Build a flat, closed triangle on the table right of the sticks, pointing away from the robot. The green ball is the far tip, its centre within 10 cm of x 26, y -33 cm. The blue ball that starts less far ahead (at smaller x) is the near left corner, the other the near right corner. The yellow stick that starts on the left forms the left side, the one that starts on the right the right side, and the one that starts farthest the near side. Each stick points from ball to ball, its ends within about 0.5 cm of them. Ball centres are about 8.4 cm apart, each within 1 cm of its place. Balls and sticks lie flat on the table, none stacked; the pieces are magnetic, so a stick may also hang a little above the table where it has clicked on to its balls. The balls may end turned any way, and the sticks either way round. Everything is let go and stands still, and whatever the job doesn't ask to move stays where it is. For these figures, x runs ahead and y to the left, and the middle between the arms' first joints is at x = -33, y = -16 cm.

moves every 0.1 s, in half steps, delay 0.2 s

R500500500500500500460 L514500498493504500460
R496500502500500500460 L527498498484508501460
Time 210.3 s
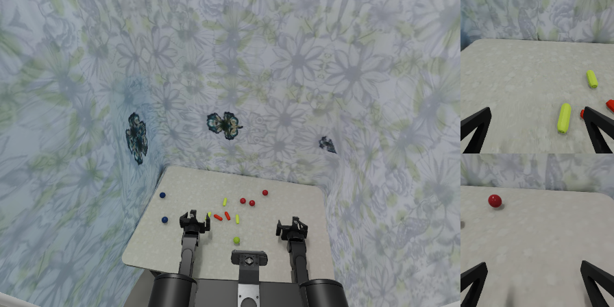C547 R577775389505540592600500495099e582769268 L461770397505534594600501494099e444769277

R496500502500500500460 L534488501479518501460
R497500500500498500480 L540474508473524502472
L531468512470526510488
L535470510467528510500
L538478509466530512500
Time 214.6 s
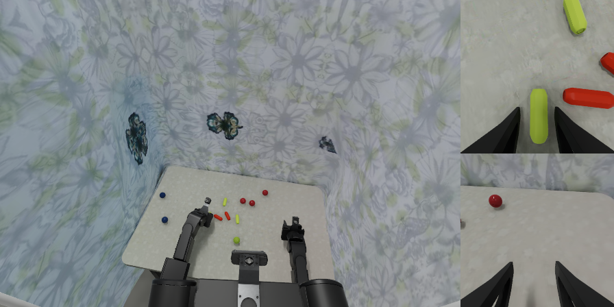C547 R577775389505539592600500495044e582769268 L473789403524582552591500459036e432762306

L500500500500500500474
L500500500500500500486
L500500500500500500494
L500500500500500500494
L500500500500500500494
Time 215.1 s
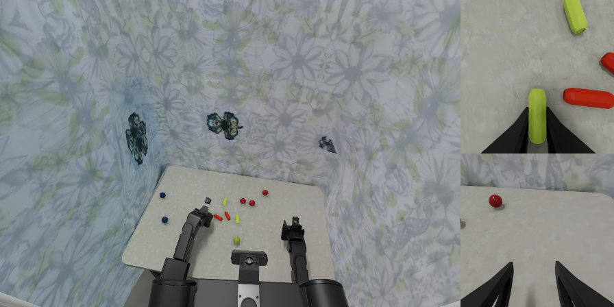C547 R577775389505539592600500495044e582769268 L472789403524582552591500458017e432762306

L497494500500500500504
L496488502
L496478502
L498468503
L505446504
L509426505505500496500
L548420507506504495500
L583426503506506495500
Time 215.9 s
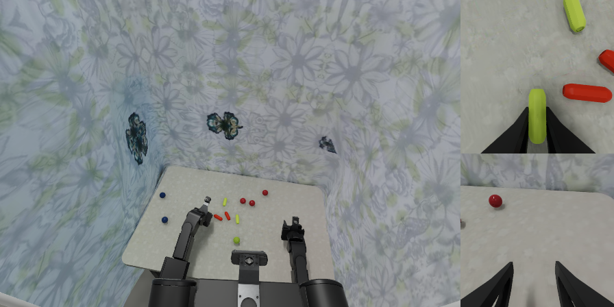C547 R577775389505539592600500495044e582769268 L472786402522584549591501458017e433762307

L624448502508508493500
L662468496506512492500
L664482490500514493500e584508535
L654484493502512494500e579500538
L644488497501510498500
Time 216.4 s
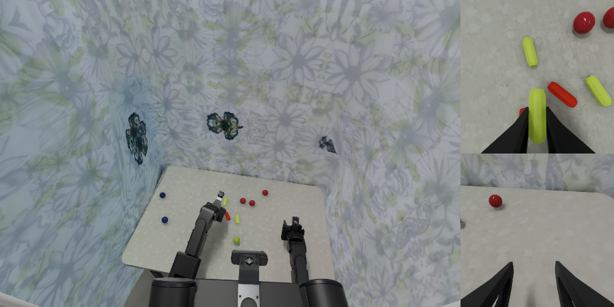C547 R577775389505539592600500495044e582769268 L492775403524583551589502455017e444763314

L650492492496510495500
L650494492496512495500
L640496494498510496500e574480542
L605516498497508498500e546480535
L577532498498508499500
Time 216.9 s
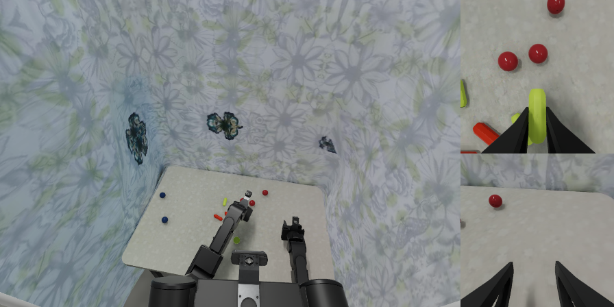C547 R577775389505539592600500495044e582769268 L525773403528582550586501449017e463762322

L541542496
L523542493e500494510
L515530494e489492514
L510522497
L498512503
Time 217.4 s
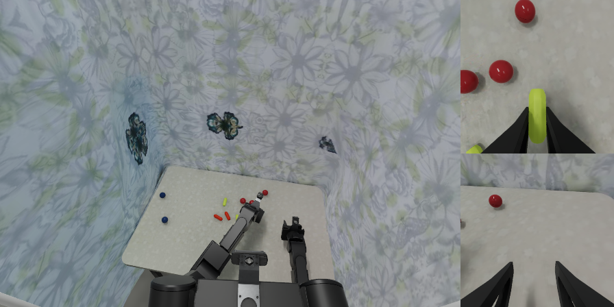C547 R577775389505539592600500495044e582769268 L538779403531581549584500446017e468759327

L500506497
L502500497
L504500495
L504500495
L502500497
L502500497
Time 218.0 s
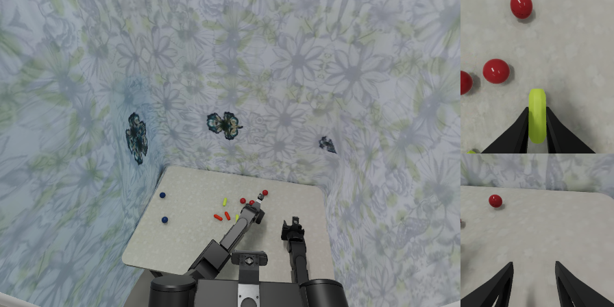C547 R577775389505539592600500495044e582769268 L538781404531582549584501446017e467759328

hold
hold
L502512501
L500526503
L499538502
L497540500e490494510
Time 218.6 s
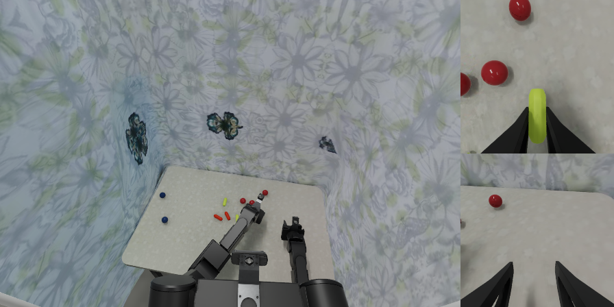C547 R577775389505539592600500495044e582769268 L539782404532581549584499446017e467759328

L498534499e487492513
L492524504500500507500
L495510509
L501506506
L502504504
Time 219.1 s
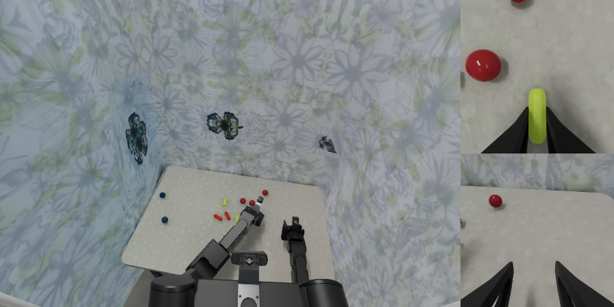C547 R577775389505539592600500495044e582769268 L539789404531582548584499446017e465758329

L502502504e491490515
L503502502e491490515
L497500508
L496502505
L498502503
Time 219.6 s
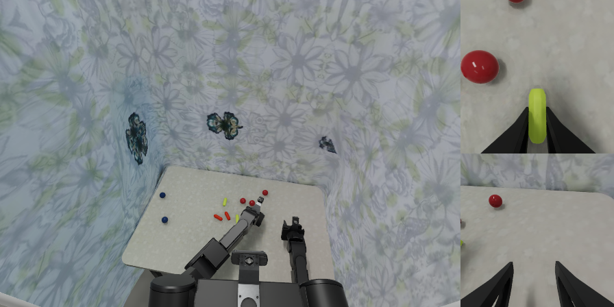C547 R577775389505539592600500495044e582769268 L539789404531582548584499446017e465757331

hold
hold
L500500503502500501521
L499500502500500500521
L500500500500502500515
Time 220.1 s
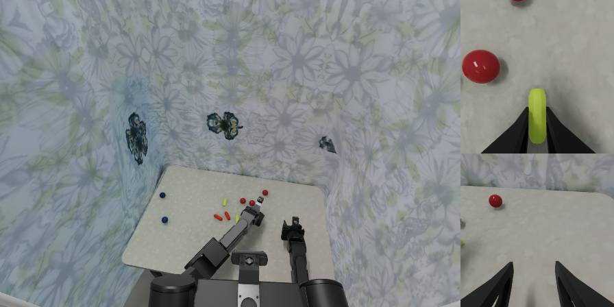C547 R577775389505539592600500495044e582769268 L539790404531582548584499446019e464757331

hold
hold
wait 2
L498496499
L500492497
L498480496
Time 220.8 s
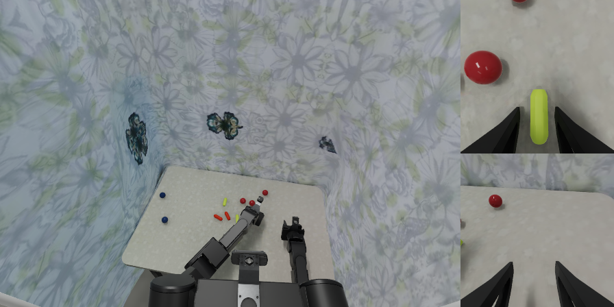C547 R577775389505539592600500495044e582769268 L538790405531582548584500446037e464757331

L498470493
L495456486
L494448478e474498501
L472438484501494498508e468496506
L453432492497488500508
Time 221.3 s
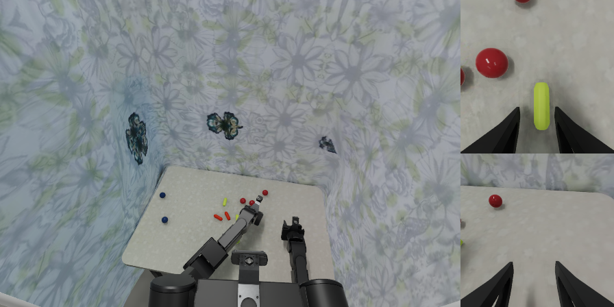C547 R577775389505539592600500495044e582769268 L536785403530583547584500447037e462756332

L433434534497480500504
L422446566497478500500
L402460589493472502500
L395476588489470504500
L403490577488472503500e467456546
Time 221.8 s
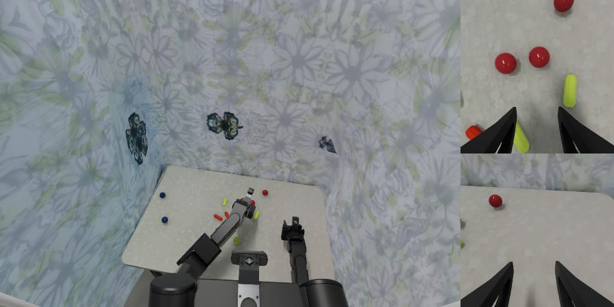C547 R577775389505539592600500495044e582769268 L522774408521586546591501458044e455753336

L408494571486474502500e469454544
L423512554491480505500
L446528537492486501500
L473546512493494500500
L480548503496496499500
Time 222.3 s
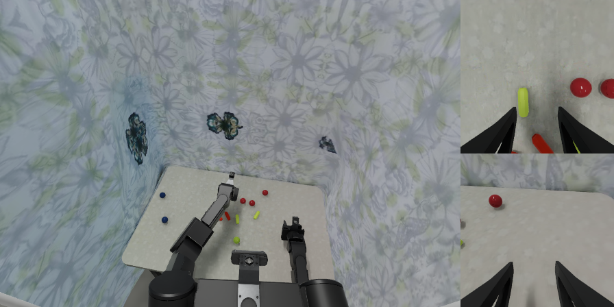C547 R577775389505539592600500495044e582769268 L501771425509590542597502477044e449743346

L489538494
L493530492494498498500
L496526489494498498500e492502497
L496522489e492502497
L493514492
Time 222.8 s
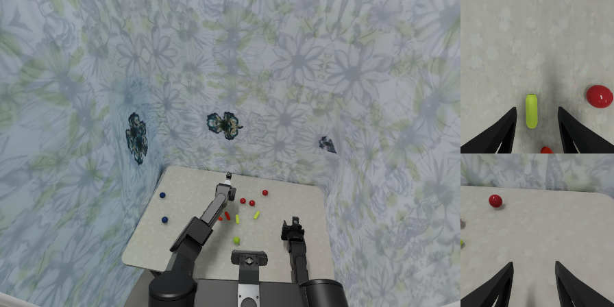C547 R577775389505539592600500495044e582769268 L498776428508591541598501479044e448743346

L500512493
L503510492
L503510492
L505510494
L503510492
L504508495
L502504497
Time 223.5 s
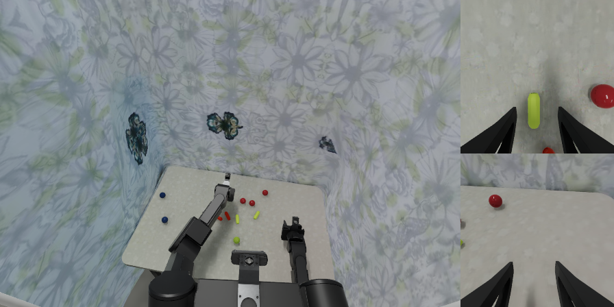C547 R577775389505539592600500495044e582769268 L497778427508591541598501480044e447743346

hold
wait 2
L500518500
L498536499
L492550494
L489550491
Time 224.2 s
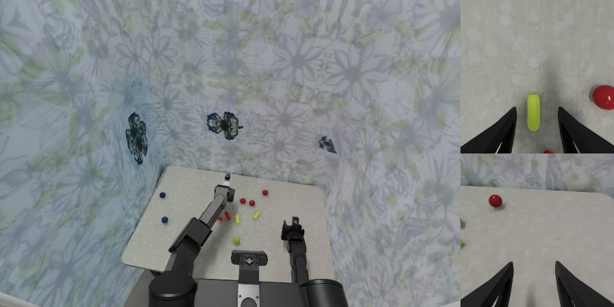C547 R577775389505539592600500495044e582769268 L497780428508591542598500480044e447744345

L490534497
L493524500
L496514502
L496512499
L498508499
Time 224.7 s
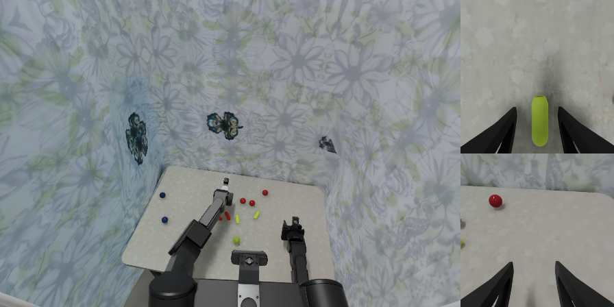C547 R577775389505539592600500495044e582769268 L495788427507591541598501480044e447745344

L500504500
hold
hold
hold
hold
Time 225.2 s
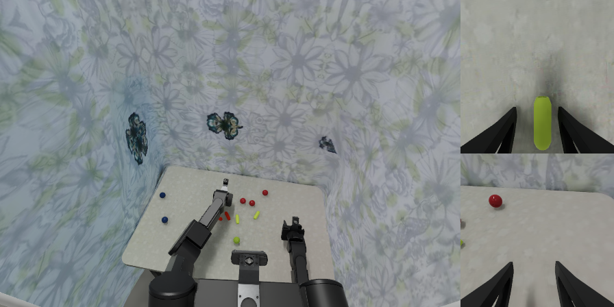C547 R577775389505539592600500495044e582769268 L494790427507591540598501480044e447745343

L502500501500500500467
L503500500500500500467
L503498500501500498480
L503498500501500498494
L504498498500500500494
L504498498500500500494
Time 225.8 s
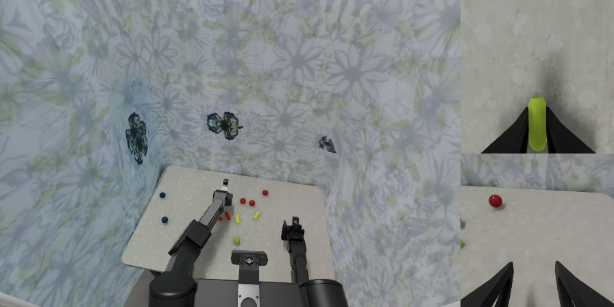C547 R577775389505539592600500495044e582769268 L494790427507591540598501480017e447745343

L502492501501500498504
L499484504
L498476503
L499468504
L500444507503502500500
L500426507
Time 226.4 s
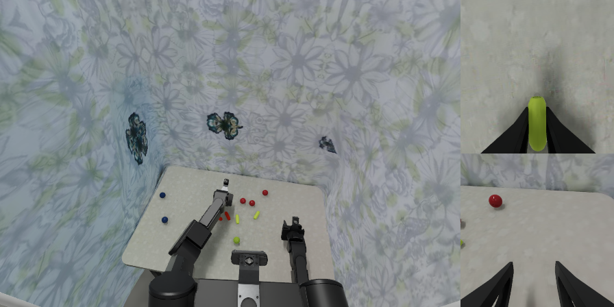C547 R577775389505539592600500495044e582769268 L495789426507592539598501480017e447745344

L521424499507522500500
L539422495510540500500
L548440484510546500500
L557460475507550500500
L562472469506552502500e485472523
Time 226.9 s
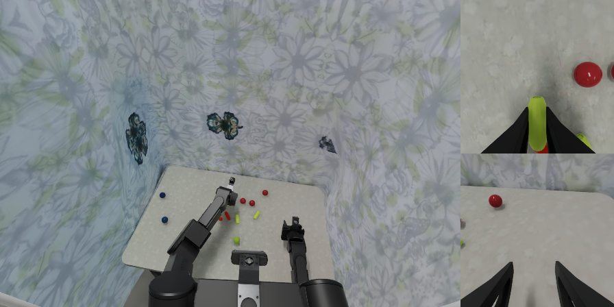C547 R577775389505539592600500495044e582769268 L503779421516592535592498462017e446744345

L559474472506550502500e488466529
L555470477509552505500
L558472474509550502500
L563478470504550501500
L566482470504552501500
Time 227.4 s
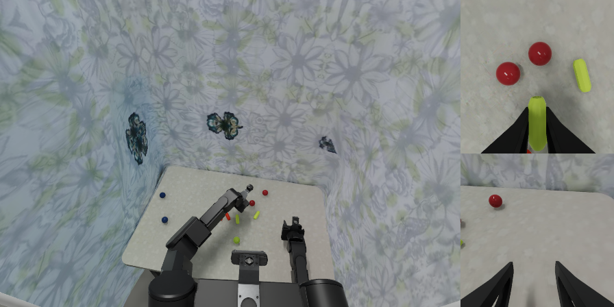C547 R577775389505539592600500495044e582769268 L521776410532592524564498423017e446740349

L569480475504550501500
L570482471503550502500e539448545
L566490473503548502500e542446544
L559494479505546506500
L543510487502534504500
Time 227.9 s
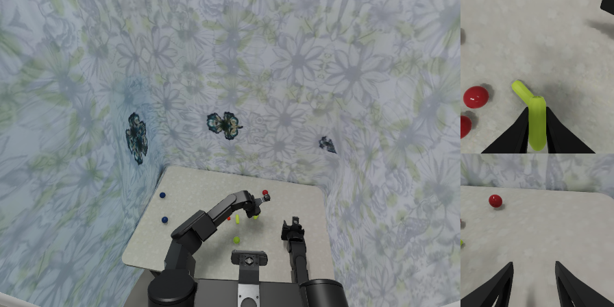C547 R577775389505539592600500495044e582769268 L539774398541591507521498402017e452733355

L530524493502524504500
L501536506502510504500
L487536517504500505500
L484524518504498505500
L485520513504498505500
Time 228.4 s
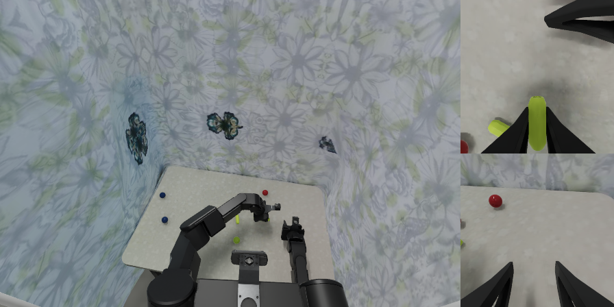C547 R577775389505539592600500495044e582769268 L549779392543590497496499400017e460728359

L489510511
L490504510
L490504510
L490504510
L490504510
L491500508
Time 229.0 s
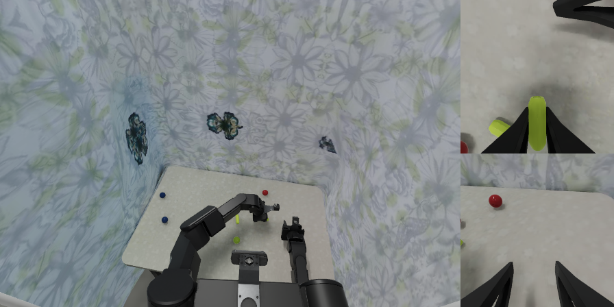C547 R577775389505539592600500495044e582769268 L548781393542591498496500400017e461728359

L492500507
L496500505
hold
hold
hold
hold
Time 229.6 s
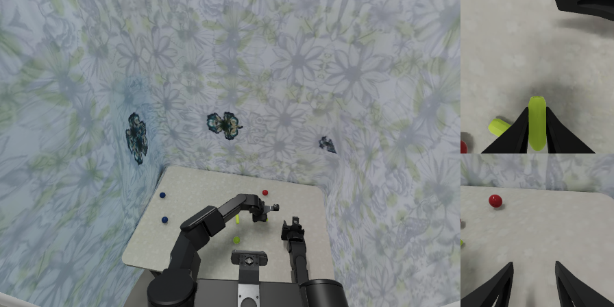C547 R577775389505539592600500495044e582769268 L548782394541591498496500400017e461728359

L496514502
L493530502
L490536500
L491532498
L495526496
L495524494
L496518492
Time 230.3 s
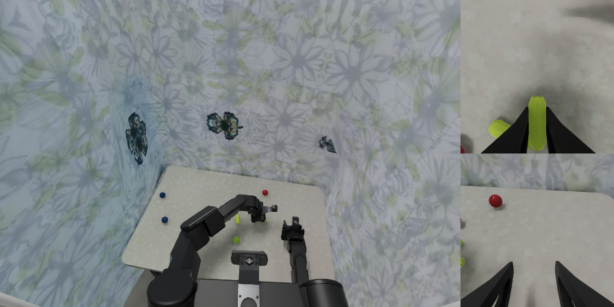C547 R577775389505539592600500495044e582769268 L546786396541591500496502400017e461728359

L497514490
L500512490
L500512490
L500510490
L500510490
L499508492
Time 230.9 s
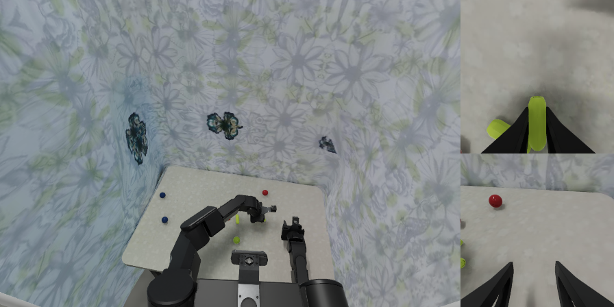C547 R577775389505539592600500495044e582769268 L545788396541591500497502400017e461728359

L500502497
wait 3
L501502498
L501504496
L501504496
L501504496
L501502496
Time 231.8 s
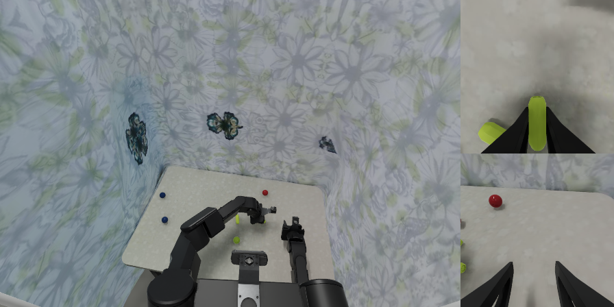C547 R577775389505539592600500495044e582769268 L545789395541591499497501400017e461729359

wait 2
L502500497
hold
L501500498500500500527
L501502498500500500527
L501500498500500500518
hold
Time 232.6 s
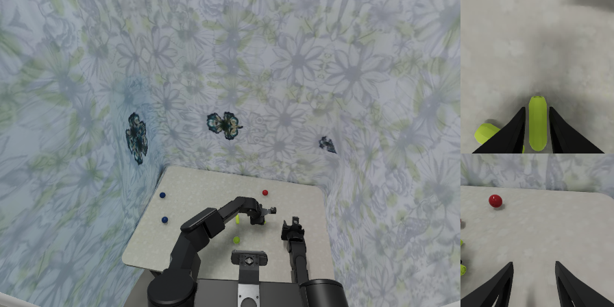C547 R577775389505539592600500495044e582769268 L545790394541591499497501400032e461729359

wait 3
L500496500
L500492500
L498482503
L499472504
L490452507
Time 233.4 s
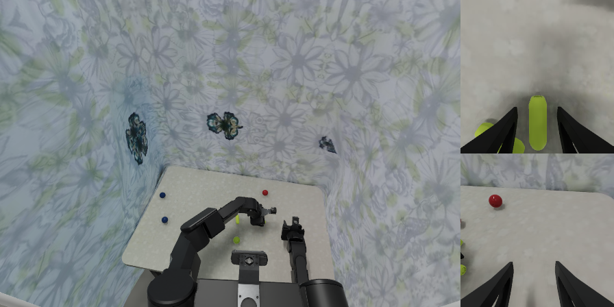C547 R577775389505539592600500495044e582769268 L545790394540592499497501400042e460730358

L476438512
L440430519504482495518
L411428520503466492518
L379448510504458488511
L366474498503456490500
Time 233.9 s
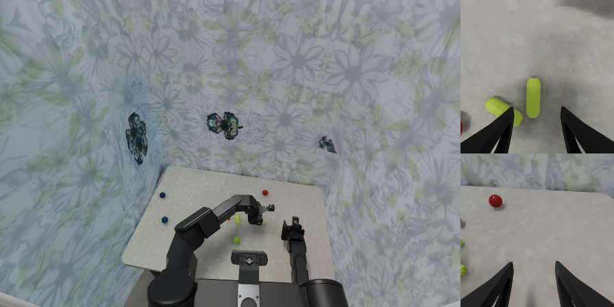C547 R577775389505539592600500495044e582769268 L538780394539592501503500400054e452730356

L360482496502454491500
L363474501505454491500
L362470505507454490500
L361474504506454492500
L356476503505454494500
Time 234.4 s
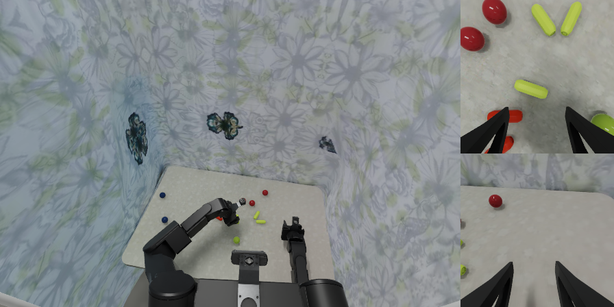C547 R577775389504539592600500495044e582769268 L505776394540590519543500410060e422737340

L357476506508454493500
L357476506509452495500
L354478504505452496500
L356478503505454496500
L353476508508452496500
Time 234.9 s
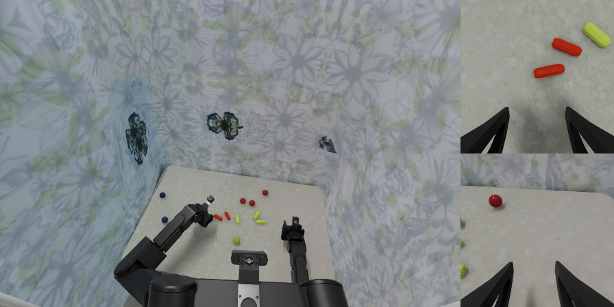C547 R577775389504539592600500495044e582769268 L471774394532587538576500435060e401735319

L352478505507452498500
L352480502508452499500
L358480504508452499500
L359484503506454499500
L391502507506464499500
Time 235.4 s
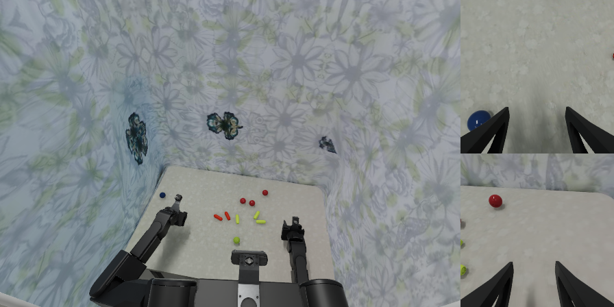C547 R577775389504539592600500495044e582769268 L436771395515584552596500472060e389729303

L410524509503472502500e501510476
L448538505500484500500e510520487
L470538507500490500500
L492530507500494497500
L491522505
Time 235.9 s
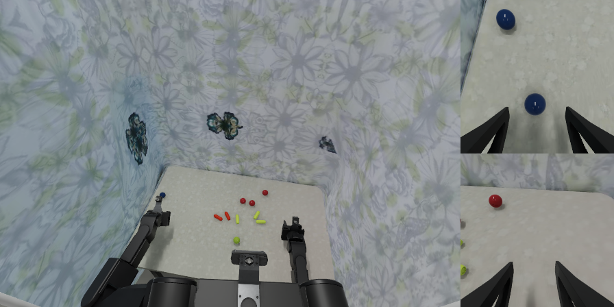C547 R577775389504539592600500495044e582769268 L417773395503582557600502493060e387727296

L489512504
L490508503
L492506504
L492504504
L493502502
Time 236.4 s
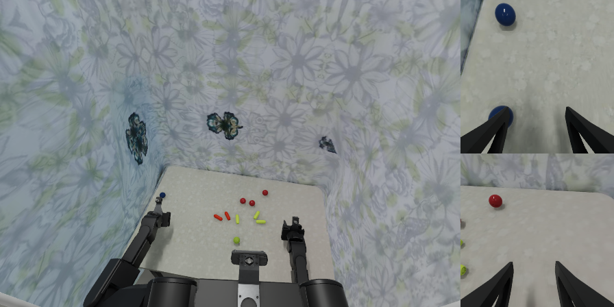C547 R577775389504539592600500495044e582769268 L416777396503582558600501494060e388729296

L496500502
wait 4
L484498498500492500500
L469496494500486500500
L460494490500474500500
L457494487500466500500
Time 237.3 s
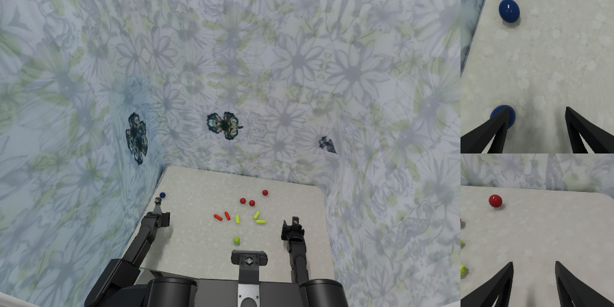C547 R577775389504539592600500495044e582769268 L415778396501582557600501497060e388730296

L470492490501476498500
L479490491501484498500
L486492495503492500500
L500496500
L506498499
